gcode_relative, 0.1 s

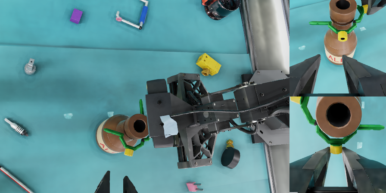R -55 -59 154, -1 19 -98, 100 1 -1, 13. L -139 38 172, 81 -30 -50, -35 -94 0, 27. Camera -114 199 696, 19 -38 -90, -9 -92 37

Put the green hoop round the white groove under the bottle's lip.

T1 G91 G1 X0.0 Y0.0 Z0.0 A0.0 B0.0 C0.0 S0.0
T2 G91 G1 X0.0 Y0.0 Z0.0 A0.0 B0.0 C0.0 S25.7
